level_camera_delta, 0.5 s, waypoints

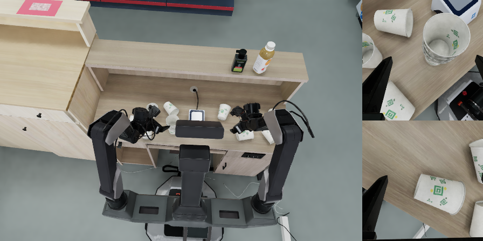R 328 1030 508, -12 89 44, 81 -17 57, 106. L -96 981 502, 57 61 55, 73 -7 -68, 94. Camera 1158, 1 89 46, 100 -1 0

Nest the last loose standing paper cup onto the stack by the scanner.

L396533542500493500506
